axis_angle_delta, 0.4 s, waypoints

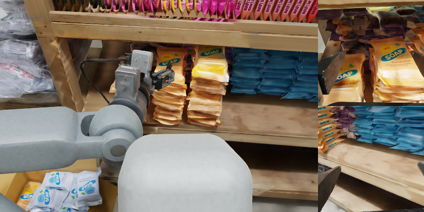R 303 -440 114, 88 40 -26, 41 -91 -2, 101. L 458 39 260, 94 -22 -27, -22 -97 0, 88. Camera -140 33 800, 64 -1 -77, -2 -100 0

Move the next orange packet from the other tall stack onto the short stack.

left position: -1.9 -14.4 2.2; rotation: -0.22 -0.76 -0.62 9.3; gripper: 8.8
